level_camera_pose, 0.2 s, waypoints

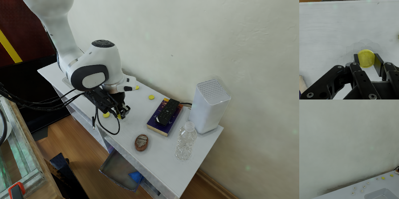R -154 538 451, -1 100 -1, -73 -1 69, 31. Camera 577, -2 70 71, 100 3 0
R461635363499600499427499569031

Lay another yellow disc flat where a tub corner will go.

R464640364500600500428499569000
